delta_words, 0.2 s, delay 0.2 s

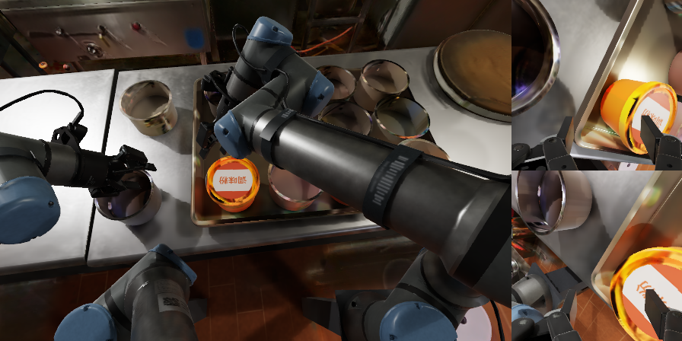R -107 551 318, -46 82 -35, 64 57 51, 62. L -272 555 253, 44 86 27, 69 -51 51, 61. Camera 766, 0 90 44, 100 0 0

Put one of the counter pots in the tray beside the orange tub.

R right 0 tipaway 0 close 1 L left 129 down 11 near 11 tipnear 1 cw 7 tipright 2 open 1
